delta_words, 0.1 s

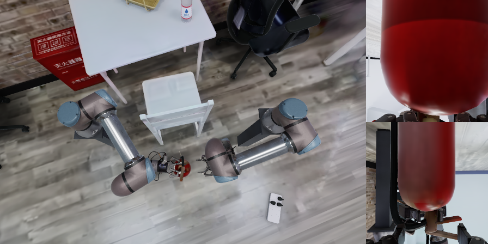R 88 1339 82, -99 1 -13, 13 0 -99, 74. L -1 1336 72, 100 4 -7, 7 -1 100, 42. Camera 1769, -1 96 28, 100 1 0

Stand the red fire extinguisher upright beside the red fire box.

R open 1 L left 1 up 2 away 1 tipaway 0 close 40
